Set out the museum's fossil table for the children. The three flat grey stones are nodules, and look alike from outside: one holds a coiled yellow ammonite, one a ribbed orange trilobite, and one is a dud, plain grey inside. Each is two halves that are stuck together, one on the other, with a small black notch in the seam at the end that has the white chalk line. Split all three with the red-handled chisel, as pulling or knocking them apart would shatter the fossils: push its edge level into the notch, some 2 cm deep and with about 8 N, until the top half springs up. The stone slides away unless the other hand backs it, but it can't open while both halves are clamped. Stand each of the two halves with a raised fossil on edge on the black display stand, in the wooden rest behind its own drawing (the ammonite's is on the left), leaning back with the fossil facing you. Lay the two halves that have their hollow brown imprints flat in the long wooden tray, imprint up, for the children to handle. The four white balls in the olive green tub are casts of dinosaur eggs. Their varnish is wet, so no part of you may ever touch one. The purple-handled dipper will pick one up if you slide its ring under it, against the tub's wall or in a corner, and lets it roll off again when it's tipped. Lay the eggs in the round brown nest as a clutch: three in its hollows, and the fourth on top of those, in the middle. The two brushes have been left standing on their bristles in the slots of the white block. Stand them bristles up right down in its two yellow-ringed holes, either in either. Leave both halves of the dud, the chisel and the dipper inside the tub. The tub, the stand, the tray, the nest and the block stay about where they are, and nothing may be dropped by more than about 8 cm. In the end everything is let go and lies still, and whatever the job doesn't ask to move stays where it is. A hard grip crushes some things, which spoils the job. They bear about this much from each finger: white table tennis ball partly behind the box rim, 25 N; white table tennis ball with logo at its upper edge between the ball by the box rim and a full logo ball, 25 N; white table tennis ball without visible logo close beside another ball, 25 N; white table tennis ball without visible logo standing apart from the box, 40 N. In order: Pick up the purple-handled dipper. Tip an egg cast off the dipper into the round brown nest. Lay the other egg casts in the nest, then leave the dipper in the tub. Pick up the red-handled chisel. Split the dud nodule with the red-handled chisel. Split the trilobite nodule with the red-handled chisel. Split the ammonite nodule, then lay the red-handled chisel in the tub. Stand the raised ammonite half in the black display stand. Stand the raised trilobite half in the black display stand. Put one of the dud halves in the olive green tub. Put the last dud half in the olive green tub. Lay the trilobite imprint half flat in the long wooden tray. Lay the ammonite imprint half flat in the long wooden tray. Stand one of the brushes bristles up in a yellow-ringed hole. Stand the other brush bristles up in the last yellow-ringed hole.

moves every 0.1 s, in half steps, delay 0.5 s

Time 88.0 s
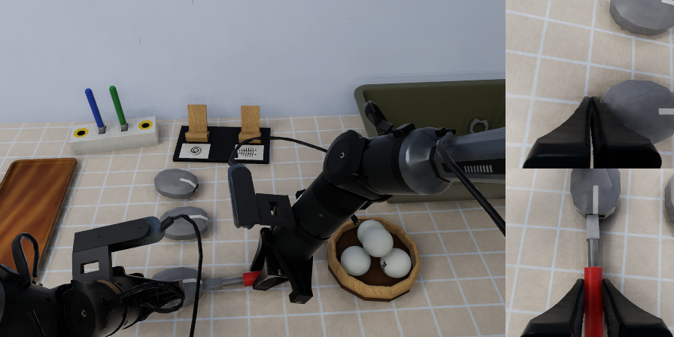C546 R496630324452588493486500599018 L459632320506582557598484512000

hold
hold
hold
hold
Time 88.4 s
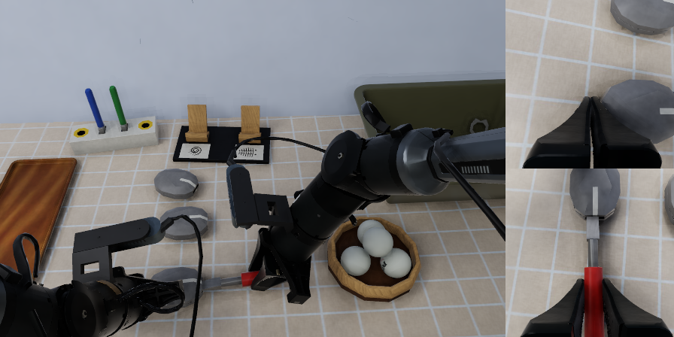C546 R496630324452587493486500599018 L458632320506582557598484512000

L500510500
L499520501
R492500500500498503490 L501516501
R483500499498500504490 L502514496
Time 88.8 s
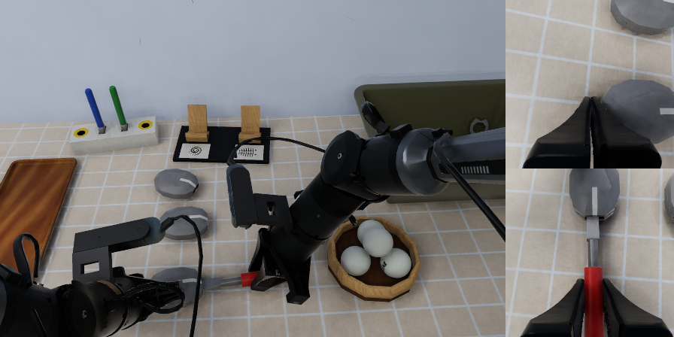C546 R496630323452588493487501599018 L458632320506582557598484512000

R476500498 L503514492
R472498496497502506490 L505514490493500501500
R468498495497500506490 L506514489493502501500
R464496490 L509514489493502501500
